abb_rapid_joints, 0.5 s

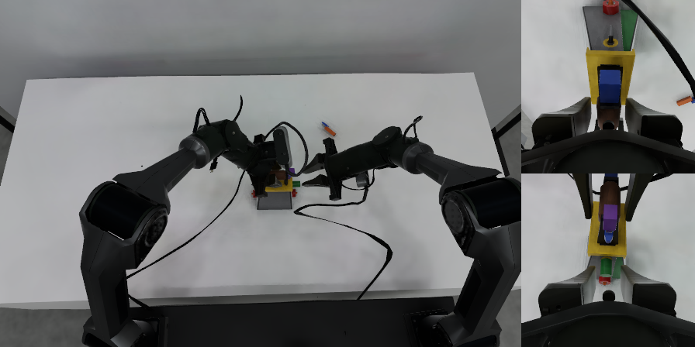R joints 7 122 -67 61 49 55, 349 -62 122, 1 70 -72, 100 4 5, 26. L joints -29 120 -82 -34 47 83, 346 15 144, -1 -49 -87, 100 2 -2, 37. Camera 20 38 954, 38 2 -93, -1 -100 -2
T_ROB_R: MoveAbsJ [7.5,121.7,-66.8,61.4,48.8,54.9], vmax, fine, tool0;
T_ROB_R: g_MoveTo 25.7;
T_ROB_L: MoveAbsJ [-29.2,120.2,-81.5,-34.3,47.2,83.2], vmax, fine, tool0;
T_ROB_L: g_MoveTo 37.0;

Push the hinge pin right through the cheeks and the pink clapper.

T_ROB_R: MoveAbsJ [4.5,109.3,-66.5,49.2,40.0,55.1], vmax, fine, tool0;
T_ROB_R: g_MoveTo 25.9;
T_ROB_L: MoveAbsJ [-27.9,115.1,-83.0,-32.5,52.5,81.5], vmax, fine, tool0;
T_ROB_L: g_MoveTo 38.3;
